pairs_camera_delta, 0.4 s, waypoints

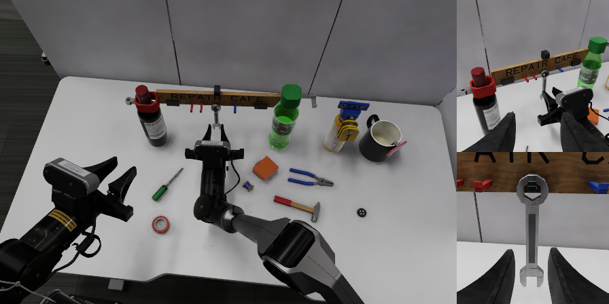R -32 -56 936, 2 -86 51, 100 1 -2, 25. L -193 31 653, 44 -58 68, 88 41 -22, 36. Camera 938, 0 -46 -89

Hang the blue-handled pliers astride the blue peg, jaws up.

R: position x=+0 y=+14 z=-13 rotation rx=+0.6 ry=-0.1 rz=+0.7 grip=+1 | L: position x=-1 y=+0 z=-1 rotation rx=-0.2 ry=-0.3 rz=-0.1
